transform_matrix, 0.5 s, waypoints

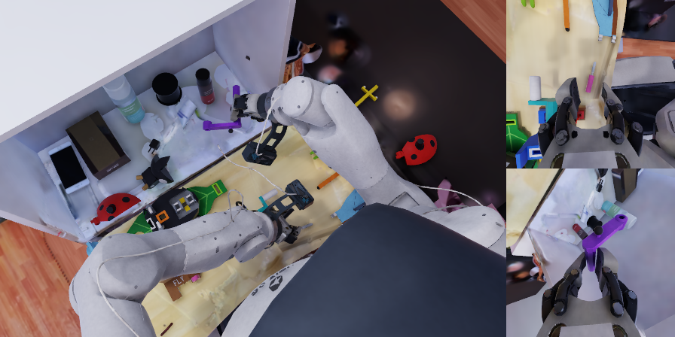R 490 -165 282, 56 33 -76, 42 68 60, 16. L 227 -153 79, -11 -58 -81, -99 -4 16, 40. Camera 131 39 1150, 25 -17 -95, -57 -82 0
right matrix: -0.711 0.418 0.565 0.490 0.658 0.679 0.326 -0.165 -0.247 0.603 -0.758 0.282; gripper: 0.016
left matrix: 0.122 -0.987 -0.107 0.227 -0.816 -0.038 -0.576 -0.153 0.564 0.158 -0.810 0.079; gripper: 0.040

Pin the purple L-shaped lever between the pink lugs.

right gripper: 0.000
left matrix: -0.185 -0.976 -0.118 0.221 -0.838 0.219 -0.499 -0.135 0.513 0.007 -0.859 0.053; gripper: 0.041
